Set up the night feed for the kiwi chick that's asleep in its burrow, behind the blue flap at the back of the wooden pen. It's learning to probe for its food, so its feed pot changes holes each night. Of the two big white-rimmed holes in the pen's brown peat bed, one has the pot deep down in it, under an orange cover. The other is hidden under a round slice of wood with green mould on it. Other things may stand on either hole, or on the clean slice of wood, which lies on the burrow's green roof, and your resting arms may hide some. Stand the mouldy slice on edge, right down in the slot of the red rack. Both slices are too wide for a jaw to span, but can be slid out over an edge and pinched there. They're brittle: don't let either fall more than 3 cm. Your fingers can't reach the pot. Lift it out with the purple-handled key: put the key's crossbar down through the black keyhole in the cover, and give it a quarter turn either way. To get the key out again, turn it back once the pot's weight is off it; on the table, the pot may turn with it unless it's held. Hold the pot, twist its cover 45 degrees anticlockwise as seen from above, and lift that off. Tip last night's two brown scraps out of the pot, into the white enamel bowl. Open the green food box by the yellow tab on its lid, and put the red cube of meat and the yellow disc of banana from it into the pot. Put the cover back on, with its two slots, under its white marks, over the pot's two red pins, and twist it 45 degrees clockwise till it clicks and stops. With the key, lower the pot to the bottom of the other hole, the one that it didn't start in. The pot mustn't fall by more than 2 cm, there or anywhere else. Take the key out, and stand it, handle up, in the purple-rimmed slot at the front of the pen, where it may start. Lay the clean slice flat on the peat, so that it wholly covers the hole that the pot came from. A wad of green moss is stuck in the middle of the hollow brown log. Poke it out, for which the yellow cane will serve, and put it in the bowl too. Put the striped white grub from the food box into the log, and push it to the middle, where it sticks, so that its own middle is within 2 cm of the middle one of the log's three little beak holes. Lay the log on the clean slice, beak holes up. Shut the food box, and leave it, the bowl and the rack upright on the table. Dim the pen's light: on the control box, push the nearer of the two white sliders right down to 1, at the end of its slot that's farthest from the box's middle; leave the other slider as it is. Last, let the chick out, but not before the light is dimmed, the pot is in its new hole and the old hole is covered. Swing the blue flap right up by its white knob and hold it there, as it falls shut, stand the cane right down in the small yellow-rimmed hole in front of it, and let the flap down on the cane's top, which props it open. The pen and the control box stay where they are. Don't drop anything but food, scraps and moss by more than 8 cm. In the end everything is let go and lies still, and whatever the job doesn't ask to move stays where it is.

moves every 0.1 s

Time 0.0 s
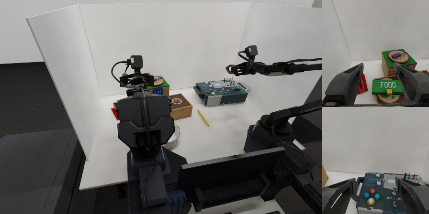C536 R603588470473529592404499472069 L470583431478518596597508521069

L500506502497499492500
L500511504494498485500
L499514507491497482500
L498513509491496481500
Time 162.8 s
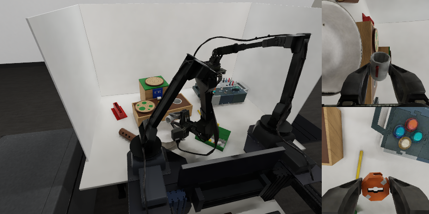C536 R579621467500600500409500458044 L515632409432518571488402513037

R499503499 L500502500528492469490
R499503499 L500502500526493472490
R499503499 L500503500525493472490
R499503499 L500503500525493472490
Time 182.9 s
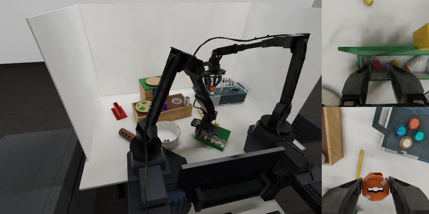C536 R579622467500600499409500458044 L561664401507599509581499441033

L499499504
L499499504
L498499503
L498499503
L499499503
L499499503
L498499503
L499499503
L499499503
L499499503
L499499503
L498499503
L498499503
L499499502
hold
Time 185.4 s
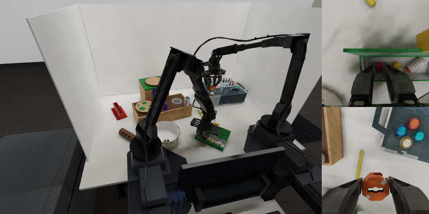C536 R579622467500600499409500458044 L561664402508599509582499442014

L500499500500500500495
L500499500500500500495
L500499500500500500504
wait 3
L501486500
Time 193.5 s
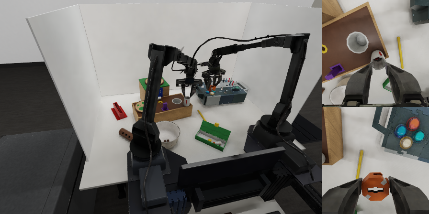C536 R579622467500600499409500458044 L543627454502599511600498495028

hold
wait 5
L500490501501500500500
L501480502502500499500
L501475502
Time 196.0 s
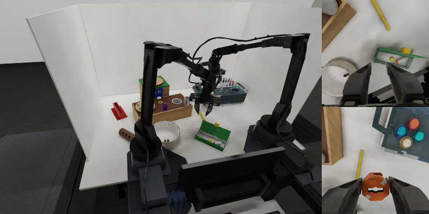C536 R579622467500600499409500458044 L558631411504600508592499460032

L510523470499508500500
L510526470499508500500
L509528470499508501500
L508527471499507501500
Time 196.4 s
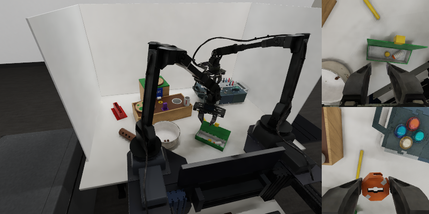C536 R579622467500600499409500458044 L561639402505600507588499452032

L504519480499505501500
L503517484499504501500
L502516486499504501500
L502515486499504501500
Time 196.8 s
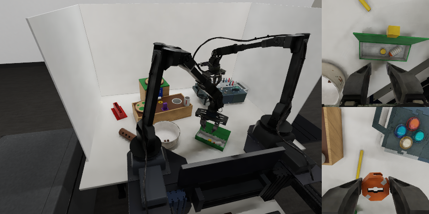C536 R579622467500600499409500458044 L564644396505600506585499447032

L502513487499503501500
L501512490499502501500
L500510491499502501500
L500509492
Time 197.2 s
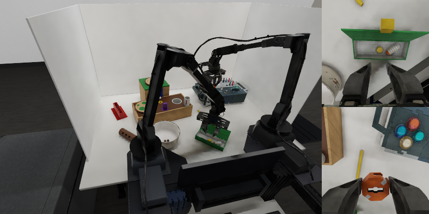C536 R579622467500600499409500458044 L565647393505600506583499444032

L500508492499502501500
L499509492
L499508493
L499506495
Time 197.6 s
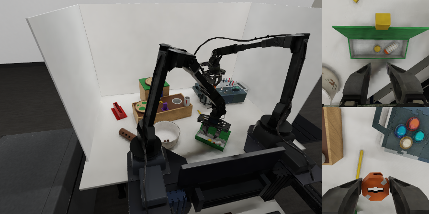C536 R579622467500600499409500458044 L565649391505600506582499443032

L498504497
L498502498
L498502498
L498502498
L498502498
L498502498
L497502499
L497502499
L498502499
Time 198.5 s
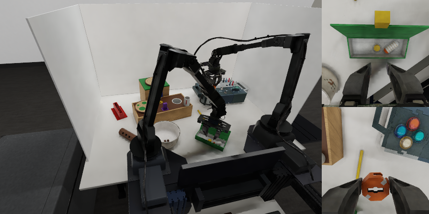C536 R579622467500600499409500458044 L565649391505600505582499443032

L498502500
L498502500
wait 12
L507507509
L513513518500500499500
L516516521
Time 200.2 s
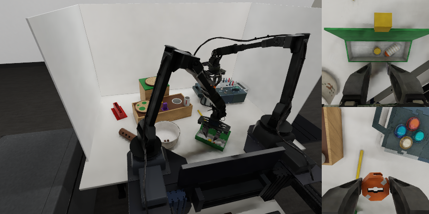C536 R579622467500600499409500458044 L566653393503600504582500442032

L515515519502499497500
L513514514502499497500
L511513509502500497500
L509513508
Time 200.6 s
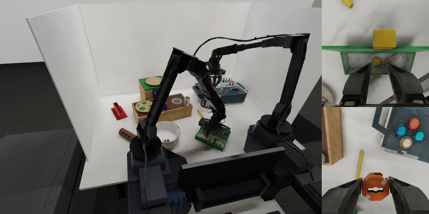C536 R579622467500600499409500458044 L569659395505600505582499443032

L508511507
L507508507
L506503507
L506499506
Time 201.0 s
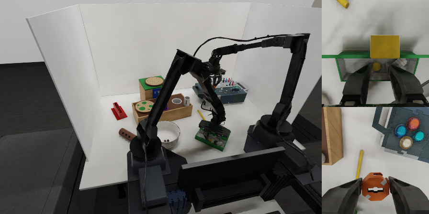C536 R579622467500600499409500458044 L570663396505600505582499442032

L505497506
L505497505
L502498504
L500499503
L497500501500500500500
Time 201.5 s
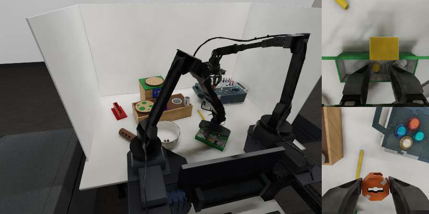C536 R579622467500600499409500458044 L570663396506600506582498442032

L494501499
L493501499499500501500
L495500500
L498499502
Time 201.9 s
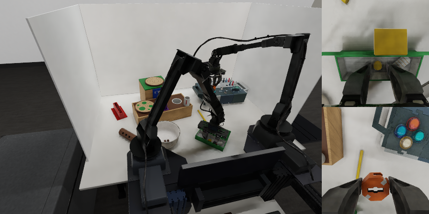C536 R579622467500600499409500458044 L569664395505600505582499442032

L499498502
L500498502
L500498503
L500498502
L500498502
L500498503
L500498503
L500498503
L500498502
L500498502
L500498502
L500498502
L500498502500499500494
L500498502500499500494
L501498502501500500488
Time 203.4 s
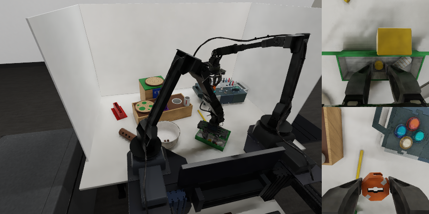C536 R579622467500600499409500458044 L568664395504600504582499442025

L502498502501500499488
L502498502501499499488
L502498501500499499490
L501498501500500499491
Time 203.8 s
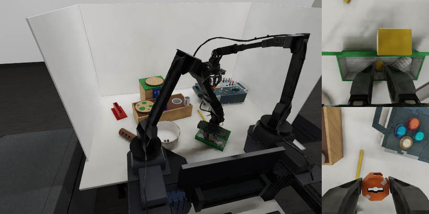C536 R579622467500600499409500458044 L568664396504600504582499442016

L501498501500500499494
L501498502501500500494
L501498501501500500504
L501498502
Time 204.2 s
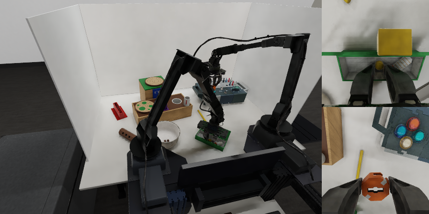C536 R579622467500600499409500458044 L568664396504600505582499442016

L502498501
L502498501
L502498501
L502498501
L502498501
L502498501
L502498501
L502498501
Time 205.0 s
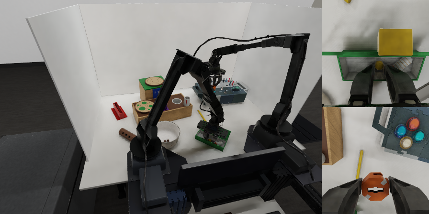C536 R579622467500600499409500458044 L568664396504600505582500442016

L502498501
hold
L502499500
L503484501500500498500
L504471501
L503463502501500498500
L502465502
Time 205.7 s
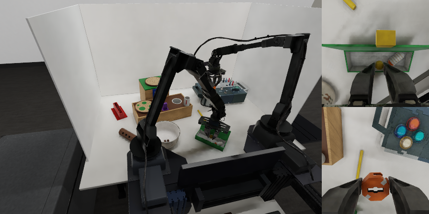C536 R579622467500600499409500458044 L569655396505600505582498443016

L490473494500498500500
L478480486500495501500
L468485479499494502500
L473491482499495502500
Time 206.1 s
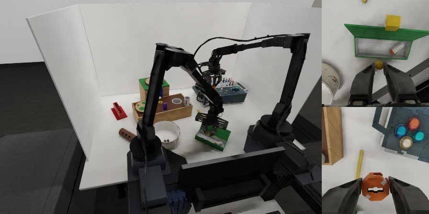C536 R579622467500600499409500458044 L562646392505600506586498448016

L475484503500494501500
L473476522501491501500
L473476534501490501500
L476480537500491501500
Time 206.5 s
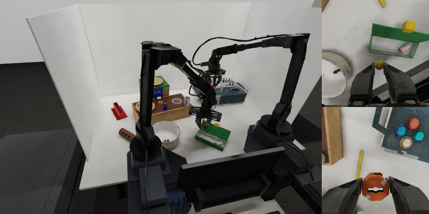C536 R579622467500600499409500458044 L554639399504600507590499457016

L482483535500493500500
L486482536501493500500
L487481536501493500500
L486481535500494500500
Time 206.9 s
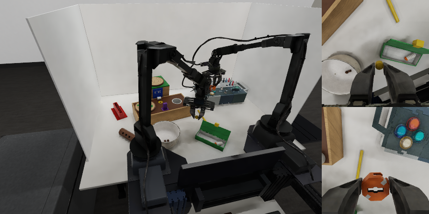C536 R579622467500600499409500458044 L548632411503600508594499466016

L486481536500494499500
L486481537501494499500
L486481537501493499500
L485481537501493500500
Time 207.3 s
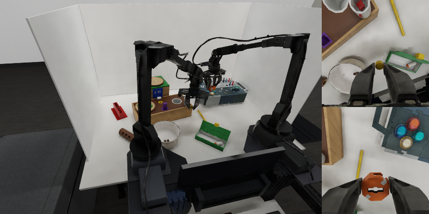C536 R579622467500600499409500458044 L543625423504599509596499474016

L485482537500493500500
L485483537500494500500
L488487538500493500500
L492490540500493500500
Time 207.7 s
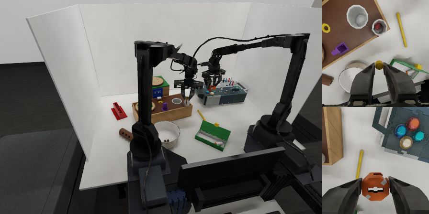C536 R579622467500600499409500458044 L538619435503599510598499482016

L495492538500493500500
L497496527500495500500
L503502521500496500500
L508507518500497500500
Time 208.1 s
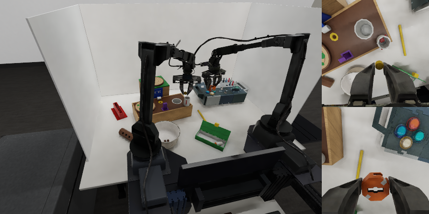C536 R579622467500600499409500458044 L537617444503599511599499488016

L510508518500497500500
L509507515500497500500
L508506513
L507506510500498500500
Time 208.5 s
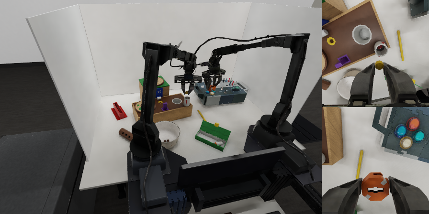C536 R579622467500600499409500458044 L540619448503599511600498492016

L506505510
L506505509
L506505509500499501500
L506504508
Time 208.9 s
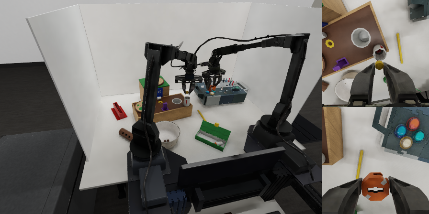C536 R579622467500600499409500458044 L541620451502599511600499494016

L505504506
L504502503
L504502502
L503502501
L503501502
L503501502
L503502501
L503502501
L503502501
L503502501
L503502501
L503502501
L503502501
L503507502
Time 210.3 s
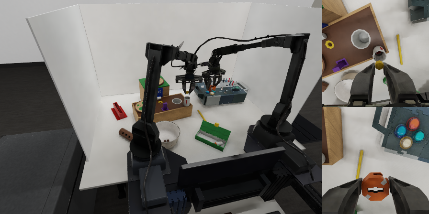C536 R579622467500600499409500458044 L541620452502599511600499495016

L503511503
L503513502
L503511501
L502511500
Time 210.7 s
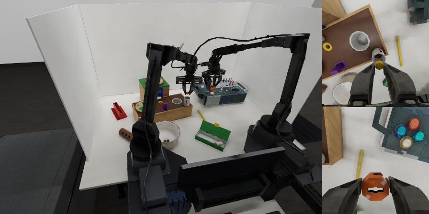C536 R579622467500600499409500458044 L542622453502599512600498495016

L501513499
L501514499
L501514499
L501513499
